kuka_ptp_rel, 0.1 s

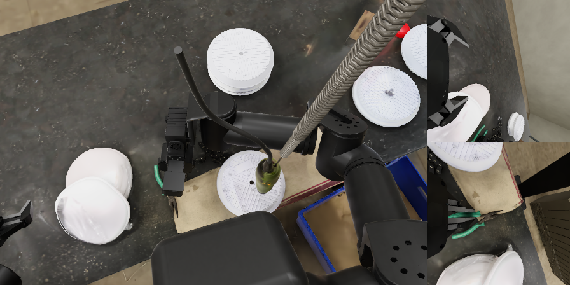R joints -53 -18 79 -87 14 -8 83, 318 55 19, -33 21 -92, 32 94 10, 13. L joints 13 11 41 -131 -24 51 -81, 359 428 129, 74 -33 -59, -40 -92 2, 107. Camera 132 2 953, 26 -7 -96, -27 -96 0

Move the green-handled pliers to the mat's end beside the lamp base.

R: PTP_REL {A1 0.06, A2 -0.17, A3 -0.02, A4 -0.19, A5 0.01, A6 -0.07, A7 -0.19}
R: GRIP(0.0)
